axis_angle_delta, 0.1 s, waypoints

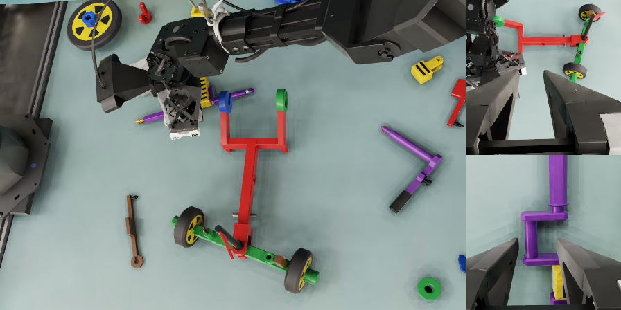R 96 110 27, 0 28 -96, 97 23 7, 29. L 2 205 392, 1 -76 -65, -100 -2 0, 19. Camera -244 -205 707, 34 29 -89, 10 -96 -27

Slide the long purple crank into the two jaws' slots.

right position: -0.5 0.4 -1.2; rotation: -0.82 0.40 -0.41 0.7; gripper: 2.8
left position: 0.0 0.0 0.0; rotation: 0.91 -0.12 0.39 0.1; gripper: 1.9
